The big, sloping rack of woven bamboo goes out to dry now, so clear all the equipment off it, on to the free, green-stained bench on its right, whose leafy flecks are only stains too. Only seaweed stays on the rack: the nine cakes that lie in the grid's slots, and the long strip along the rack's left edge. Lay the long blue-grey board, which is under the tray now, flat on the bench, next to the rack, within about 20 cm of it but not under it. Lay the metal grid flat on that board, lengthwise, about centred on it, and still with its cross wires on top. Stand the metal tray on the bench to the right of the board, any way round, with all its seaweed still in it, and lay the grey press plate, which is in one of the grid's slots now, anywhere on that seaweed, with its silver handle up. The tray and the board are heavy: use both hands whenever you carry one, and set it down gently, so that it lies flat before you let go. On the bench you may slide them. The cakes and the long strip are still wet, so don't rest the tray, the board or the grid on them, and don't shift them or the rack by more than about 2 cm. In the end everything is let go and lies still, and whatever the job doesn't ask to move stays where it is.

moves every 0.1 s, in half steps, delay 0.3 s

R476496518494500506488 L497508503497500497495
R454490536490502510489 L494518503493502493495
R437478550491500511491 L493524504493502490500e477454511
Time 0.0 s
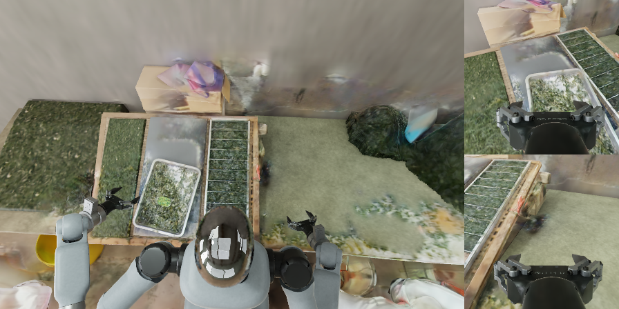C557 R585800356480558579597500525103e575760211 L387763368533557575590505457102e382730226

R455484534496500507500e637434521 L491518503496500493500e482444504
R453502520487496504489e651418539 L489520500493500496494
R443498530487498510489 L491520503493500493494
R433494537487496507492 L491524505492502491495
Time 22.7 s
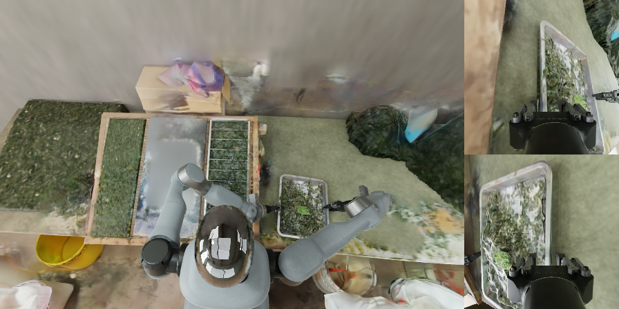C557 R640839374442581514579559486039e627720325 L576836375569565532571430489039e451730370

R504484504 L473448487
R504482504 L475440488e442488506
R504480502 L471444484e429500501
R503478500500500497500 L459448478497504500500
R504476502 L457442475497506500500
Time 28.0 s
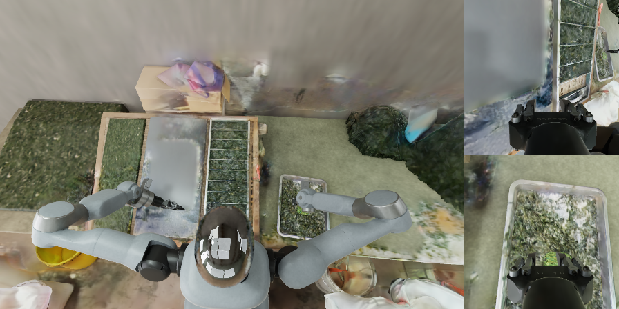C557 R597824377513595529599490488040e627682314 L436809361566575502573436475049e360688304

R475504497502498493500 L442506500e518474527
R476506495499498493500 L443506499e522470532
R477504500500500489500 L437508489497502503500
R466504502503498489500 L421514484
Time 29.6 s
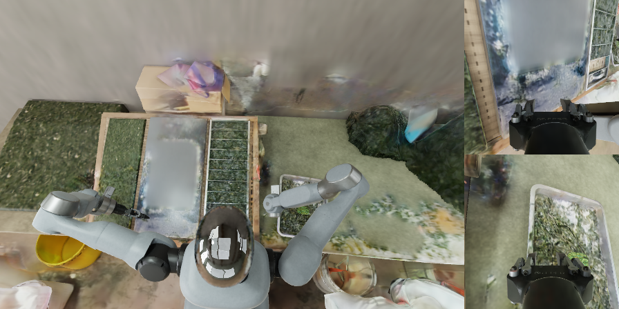C557 R579825378538585535592464487040e606691345 L390816351565576499573437474053e364683312

R480504502500500492500 L452516476
R483502502502498493500 L461512482
R487502501502500493500 L466510482
R484504501503500494500 L469512482
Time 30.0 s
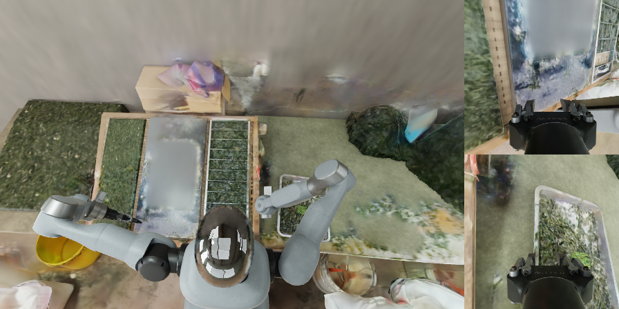C557 R575826378545582536589457486040e598694352 L381819346565576499573437474053e362687311

R489502503e461498520 L473510484
R492502500500500497500e463492516 L478508488
R496498504500500494500 L483506491
L489504494
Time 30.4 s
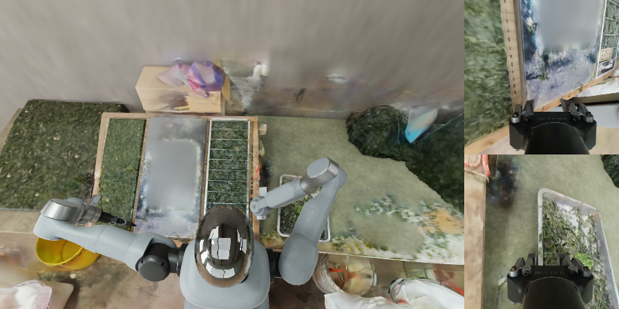C557 R572826378548580537588454485040e593696356 L374821342565576499574437474053e361690309

R497502500 L490504496
R497502500501500499500 L492504494
L492504494
R497500500500500497500 L492502494
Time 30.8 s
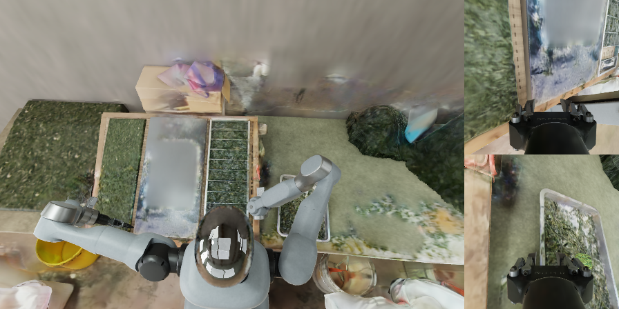C557 R571826379550579537587452485040e588696358 L371822341565576499574437475053e360692308

R499500501 L492504494
R497500500 L497502497
hold
hold
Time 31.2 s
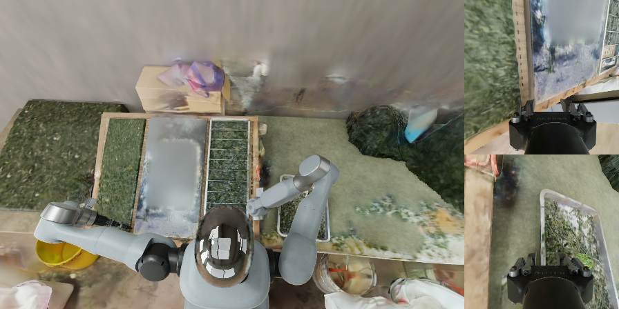C557 R570826379550578537586451485040e586696359 L369822340565576499574437475053e360694308

hold
R508518500
R513532502
R516536502
R514528503
R513524502
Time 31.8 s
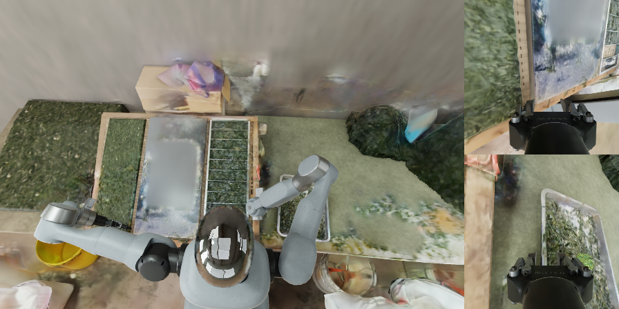C557 R571828379551578537586451485040e586698359 L369822339564576499574437474053e360694308

R510518502
R508516500
R506510503
R507510502
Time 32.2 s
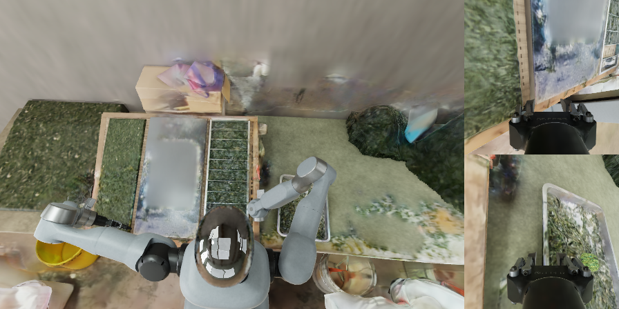C557 R573834379551578537586451485040e586702360 L369822339565576499574437474053e360694308

R507510502
R508512500
R507512502501498499500
R504508502501498499460
